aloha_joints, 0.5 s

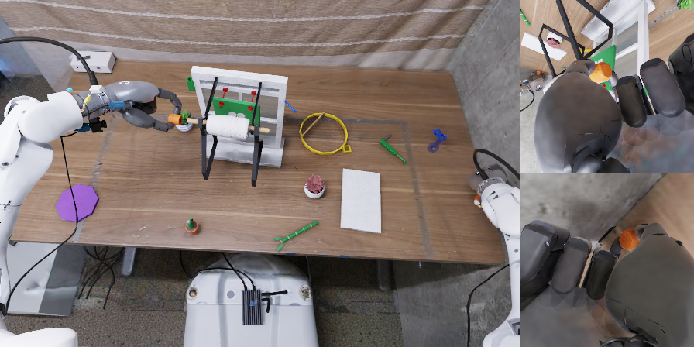R joints -61 -63 5 -71 -77 18 23, 468 -719 29, -15 -57 -81, -97 24 1, 22, tips -34 -150 231, -31 -178 232, -14 -149 135, 6 -152 126, 27 -155 120. L joints 37 56 5 -113 6 1 -51, 541 172 302, -8 -50 -86, 99 -11 -2, 22, tips -39 151 230, -40 180 230, -9 138 133, 10 140 129, 36 142 125. Camera 72 -47 947, 45 1 -89, 2 -100 0
[0.651, 0.974, 0.094, -1.978, 0.105, 0.022, -0.889, 0.23, -0.039, 0.151, 0.230, -0.040, 0.180, 0.230, -0.009, 0.138, 0.133, 0.010, 0.140, 0.129, 0.036, 0.142, 0.125, -1.072, -1.093, 0.089, -1.232, -1.343, 0.309, 0.404, 0.23, -0.034, -0.150, 0.231, -0.031, -0.178, 0.232, -0.014, -0.149, 0.135, 0.006, -0.152, 0.126, 0.027, -0.155, 0.120]

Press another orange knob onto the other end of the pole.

[0.651, 0.974, 0.094, -1.978, 0.105, 0.022, -0.889, 0.00, -0.039, 0.151, 0.230, -0.040, 0.180, 0.230, -0.009, 0.138, 0.133, 0.010, 0.140, 0.129, 0.036, 0.142, 0.125, -1.118, -1.127, 0.158, -1.283, -1.303, 0.333, 0.448, 0.00, -0.034, -0.150, 0.231, -0.031, -0.178, 0.232, -0.014, -0.149, 0.134, 0.006, -0.152, 0.126, 0.027, -0.155, 0.120]
